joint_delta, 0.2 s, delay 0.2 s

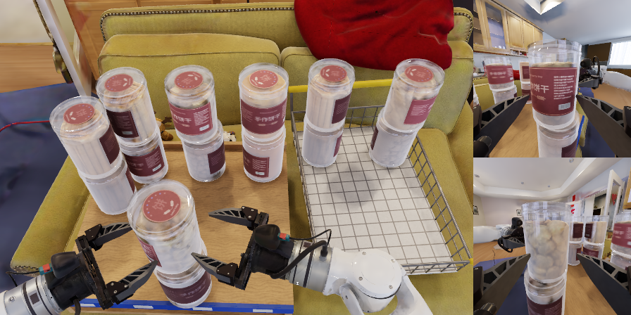R joints -96 -63 76 -123 25 19 45, 357 84 329, 31 95 0, 95 -31 0, 87. L joints 132 -49 -125 -113 -52 -1 -66, 340 210 328, 53 -85 0, -85 -53 0, 86. Camera 4 -1 966, 65 4 -76, 1 -100 -4

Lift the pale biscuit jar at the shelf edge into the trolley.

R504496496501499503498500 L492496504499504503503501
